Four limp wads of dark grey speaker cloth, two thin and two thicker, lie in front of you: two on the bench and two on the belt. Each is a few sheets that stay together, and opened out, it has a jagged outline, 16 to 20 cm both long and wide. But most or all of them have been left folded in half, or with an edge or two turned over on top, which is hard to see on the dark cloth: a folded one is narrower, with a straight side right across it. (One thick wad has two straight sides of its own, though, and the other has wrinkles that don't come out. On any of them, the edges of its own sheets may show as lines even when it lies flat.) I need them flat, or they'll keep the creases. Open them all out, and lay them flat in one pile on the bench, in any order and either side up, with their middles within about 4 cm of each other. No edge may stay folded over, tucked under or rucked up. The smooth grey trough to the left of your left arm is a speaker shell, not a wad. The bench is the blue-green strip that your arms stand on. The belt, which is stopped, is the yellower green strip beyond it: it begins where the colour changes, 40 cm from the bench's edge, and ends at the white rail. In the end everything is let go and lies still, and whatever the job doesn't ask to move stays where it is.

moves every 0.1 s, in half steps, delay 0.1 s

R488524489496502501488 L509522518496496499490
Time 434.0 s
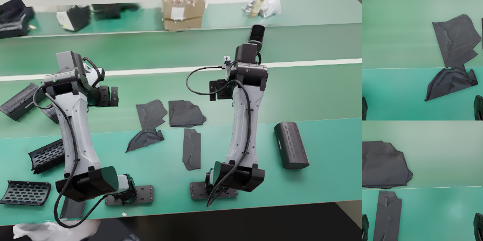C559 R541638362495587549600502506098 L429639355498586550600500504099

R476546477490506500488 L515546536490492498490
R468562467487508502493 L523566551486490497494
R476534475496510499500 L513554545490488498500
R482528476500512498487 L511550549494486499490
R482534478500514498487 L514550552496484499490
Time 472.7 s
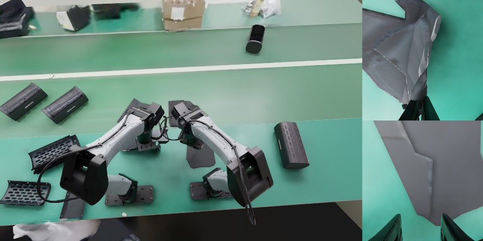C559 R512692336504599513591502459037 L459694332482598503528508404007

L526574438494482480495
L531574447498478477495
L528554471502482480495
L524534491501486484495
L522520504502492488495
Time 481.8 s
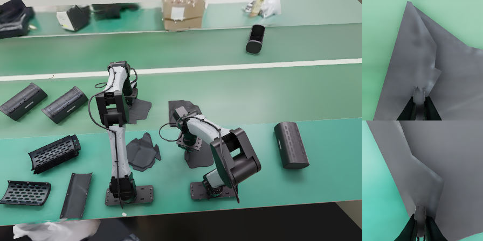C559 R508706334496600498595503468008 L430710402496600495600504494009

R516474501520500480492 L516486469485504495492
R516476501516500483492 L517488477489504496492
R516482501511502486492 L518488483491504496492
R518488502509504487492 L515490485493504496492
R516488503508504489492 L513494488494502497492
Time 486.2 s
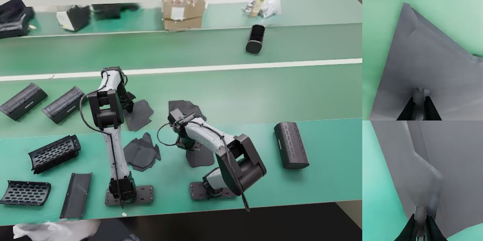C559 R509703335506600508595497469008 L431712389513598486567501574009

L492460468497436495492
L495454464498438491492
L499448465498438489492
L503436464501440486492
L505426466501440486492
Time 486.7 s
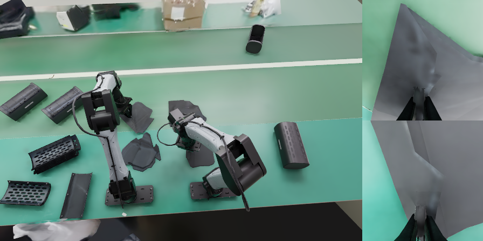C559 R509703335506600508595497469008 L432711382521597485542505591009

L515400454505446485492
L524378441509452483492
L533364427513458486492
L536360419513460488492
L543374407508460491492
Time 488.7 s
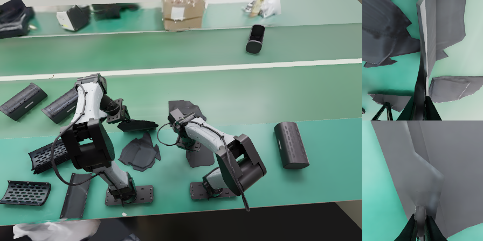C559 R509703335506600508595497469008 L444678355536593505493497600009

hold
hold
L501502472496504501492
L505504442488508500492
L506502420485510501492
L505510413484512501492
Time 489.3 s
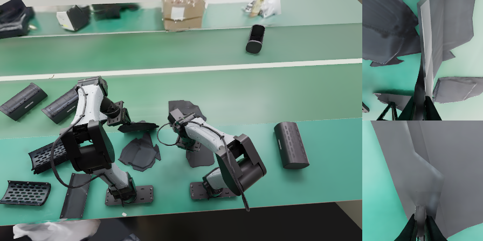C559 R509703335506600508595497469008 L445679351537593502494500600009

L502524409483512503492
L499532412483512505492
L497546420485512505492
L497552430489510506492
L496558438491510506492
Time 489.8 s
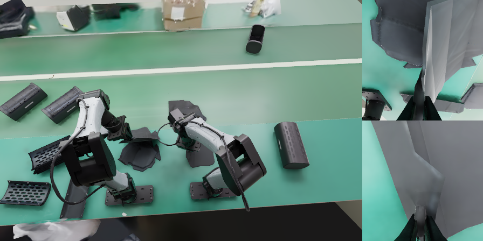C559 R509703335506600508595497469008 L447683335538592492499509600009

L494564450496512509492
L490568457500514512492
L488560467504514513492
L487558471504520519492
L487560473507528526492
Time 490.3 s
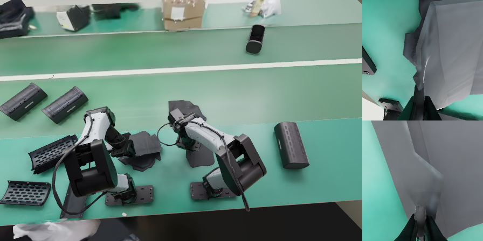C559 R509703335506600508595497469008 L450694320538590481503520598009

L488562469504536531492
L488564467503540535492
L482544486505530527492
L479526504506516522492
L478512518507506516492
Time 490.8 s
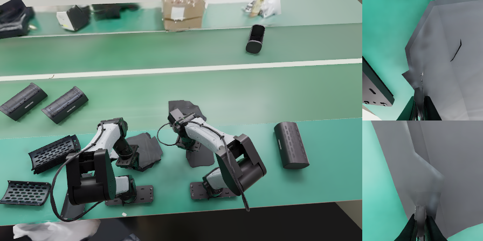C559 R509703335506600508595497469008 L451704310523594473521522595009

L482510517508504512492
L485506515506504511530
L485504513506504511530
L487492512504502509522
L492480509503500505500
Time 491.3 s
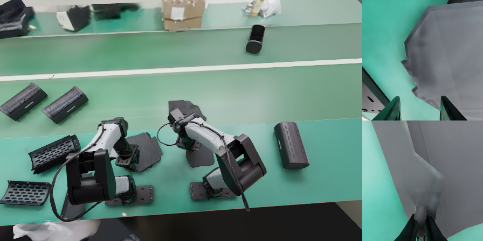C559 R509703335506600508595497469008 L450705311518595475522521595037

L482440507
L471400504
L444402493503502505500
L427426476500508508500
L424454461496512507500
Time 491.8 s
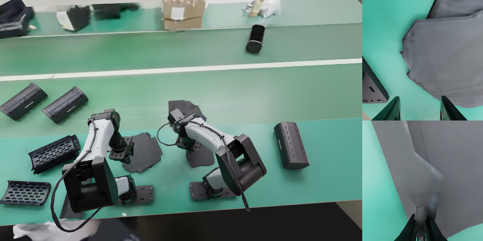C559 R509703335506600508595497469008 L444694316516598485518513598038

L421462466498518508500
L415462477503518507500
L410460482507520507500
L438470486503520505500
L440472486501520504500
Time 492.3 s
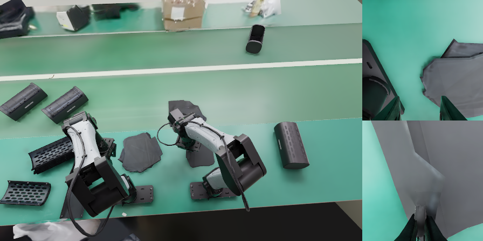C559 R509703335506600508595497469008 L427688313510599489517509598038

L436472485501520504500
L415466487505514505500
L437474490501514504500
L436478492502516502500
L430478492504518503500
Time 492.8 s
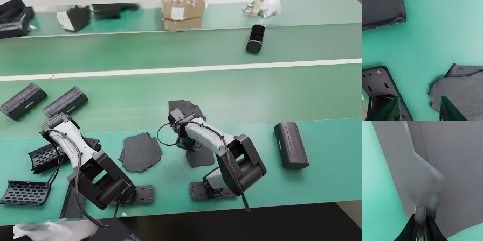C559 R509703335506600508595497469008 L415684311505600493520505598038

L416472494507514505500
L433478497507514505500
L441482501505514505500
L444484503505512505500
L442484503507510505500
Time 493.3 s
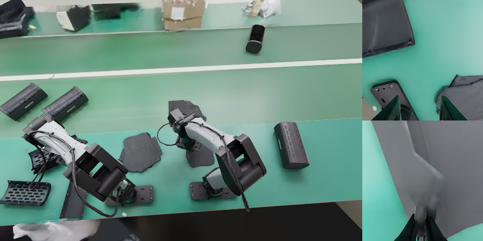C559 R509703335506600508595497469008 L404680309503600497525502597038

L446486504507508505500
L454488505507508505500
L458490508505508505500
L460492508505506505500
L460492508505506505500
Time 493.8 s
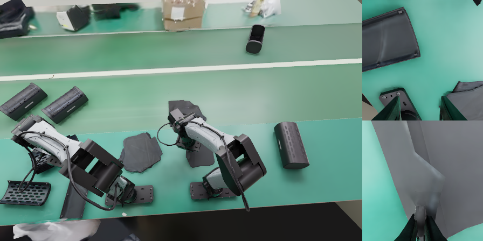C559 R509703335506600508595497469008 L398678308501600498528501596038

L458492508507504505500
L458492508507504505500
L464494509507504505500
L471496511505504505500
L475496513506504503500
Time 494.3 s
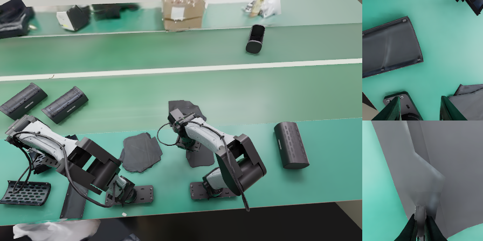C559 R509703335506600508595497469008 L395677308501600499529501596038

L475496511506502503500
L475496511506502503500
L475498511506502503500
L480498510506502503500
L486500507
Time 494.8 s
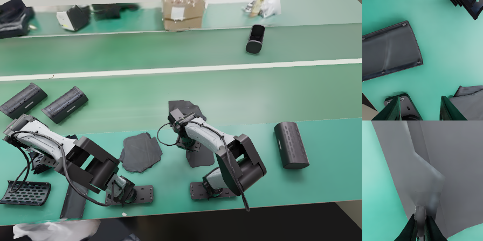C559 R509703335506600508595497469008 L393677308500600499530501596038

L493498505
L495500503
hold
hold
hold
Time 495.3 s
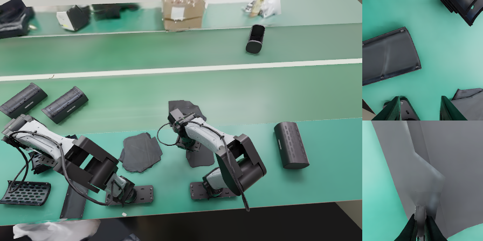C559 R509703335506600508595497469008 L392677309499600501530499595038

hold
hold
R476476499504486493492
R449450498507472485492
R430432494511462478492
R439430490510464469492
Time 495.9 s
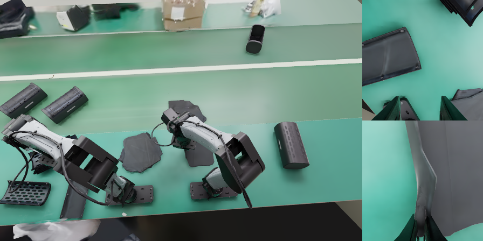C559 R501698335505599512598498480008 L392677309499600501530499595038

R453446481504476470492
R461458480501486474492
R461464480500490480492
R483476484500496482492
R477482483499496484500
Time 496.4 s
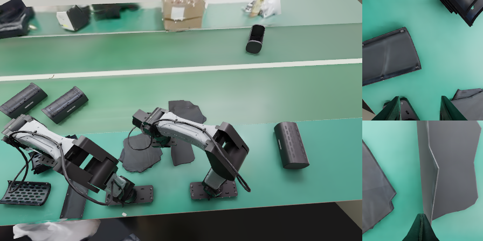C559 R484688333508598517600492500000 L392677309499600501530499595038

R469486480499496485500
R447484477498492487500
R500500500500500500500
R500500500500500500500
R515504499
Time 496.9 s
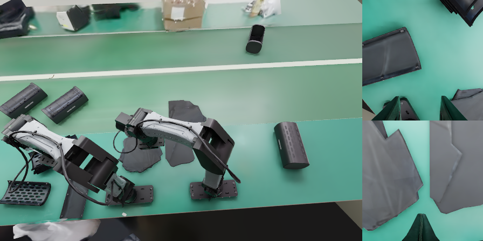C559 R473686331507598518599492506000 L392677309499600501530499595038

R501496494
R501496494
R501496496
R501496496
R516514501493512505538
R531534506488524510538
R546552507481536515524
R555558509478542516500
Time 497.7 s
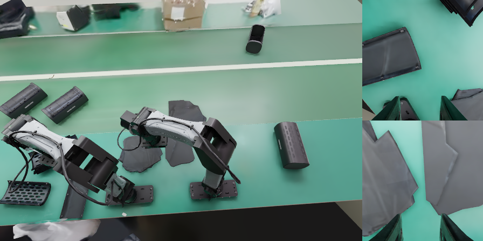C559 R475688332507599515600492502036 L392677309499600501530499595038

R542552506480544520500
R530546504481544523500
R518560502486532520500
R513574498491520515500
R507578497496512511500
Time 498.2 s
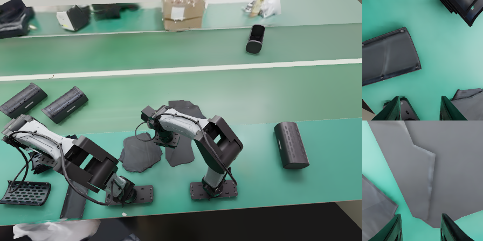C559 R485699336502600502597498477037 L392677309499600501530499595038

R502566498496508507500
R500554502497506506500
R500538500497506504490
R505528497496504501490
R507520493496504501494
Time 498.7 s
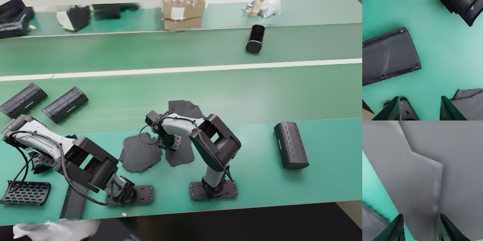C559 R485709336497600502596503474030 L392677309499600501530499595038

R512518492494504499500
R514518489493504496500
R514518489493504496500
R513516488494504497488
R508510491496502499488
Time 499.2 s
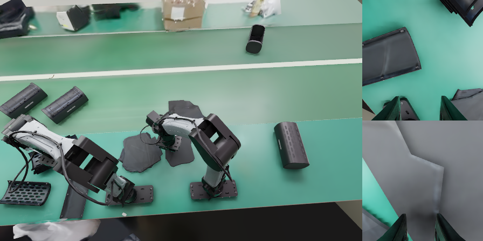C559 R486710336497600501596503473025 L392677309499600501530499595038

R503504496498502500494
hold
hold
hold
R500498502500500500484
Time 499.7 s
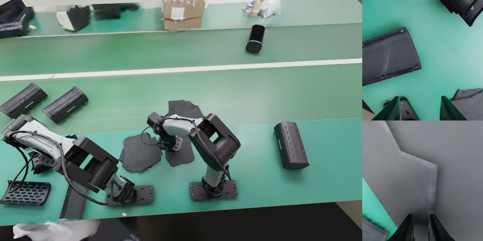C559 R487711335498600499596502472016 L392677309499600501530499595038

R500498502500500500484
R500500500500500500492
R500498500500500500492
R500498502500500500492
R496488501511496496492
R492476500520490492492
R489464502531486488492
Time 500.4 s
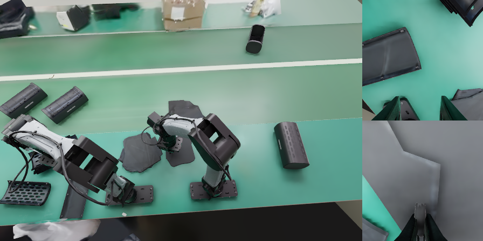C559 R486711335498600500596502472008 L392677309499600501530499595038

R489452506538484485492
R492442511544486484492
R495438515544488484492
R501448516535492487492
R507458518524496491492
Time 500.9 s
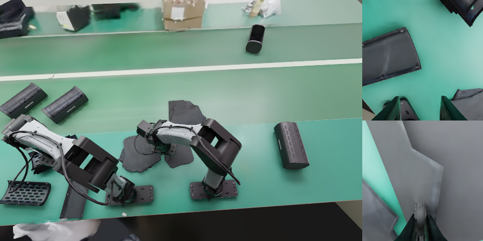C559 R483707333504598517599498483008 L392677309499600501530499595038

R511468516518500493492
R509470514515500497492
R507470514513500496492
R506470511513500498492
R504474509511500498492
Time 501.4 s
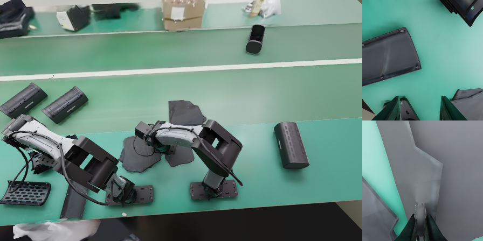C559 R483705334507597522599497483008 L392677309499600501530499595038

R501484506506498499492
R502494502
hold
hold
hold
